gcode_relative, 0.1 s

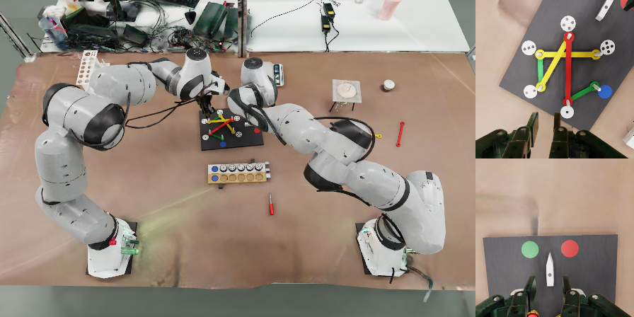R 523 -22 74, 2 -1 -100, -99 -10 -2, 36. L 508 170 134, 0 0 -100, -81 -59 0, 22. Camera -300 28 1286, 45 0 -89, 0 -100 0

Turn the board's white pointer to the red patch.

T1 G91 G1 X0.0 Y0.0 Z0.0 A0.0 B0.0 C0.0 S35.4
T2 G91 G1 X0.0 Y0.0 Z0.0 A0.0 B0.0 C0.0 S21.9
